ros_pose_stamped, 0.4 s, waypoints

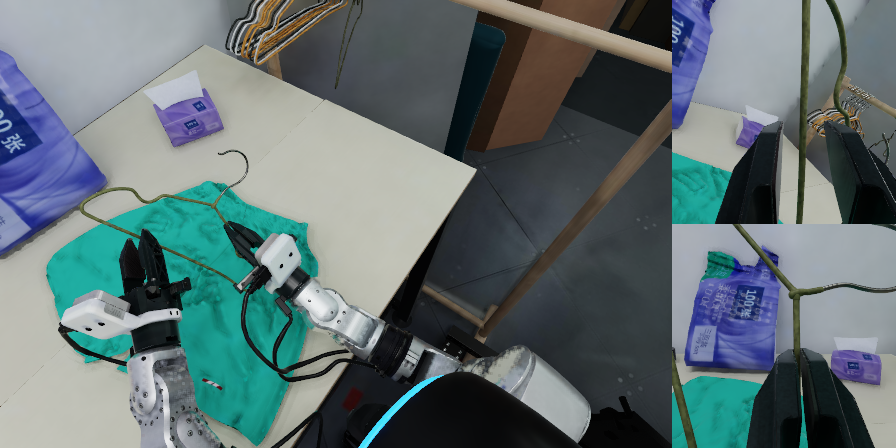R 416 -75 167, 96 13 26, 13 -99 2, 3. L 432 36 238, 88 -42 24, -48 -70 53, 23. Camera 75 42 684, 39 -38 -84, -69 -72 0
right_pose: {position: {x: 0.4159, y: -0.0749, z: 0.1674}, orientation: {x: -0.605, y: -0.047, z: -0.793, w: 0.044}}
right_gripper: {position: 0.0033}
left_pose: {position: {x: 0.4318, y: 0.0364, z: 0.2379}, orientation: {x: 0.615, y: 0.041, z: 0.687, w: 0.385}}
left_gripper: {position: 0.0232}

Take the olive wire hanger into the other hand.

right_gripper: {position: 0.0000}
left_pose: {position: {x: 0.4420, y: 0.0336, z: 0.2413}, orientation: {x: 0.613, y: 0.039, z: 0.692, w: 0.379}}
left_gripper: {position: 0.0121}
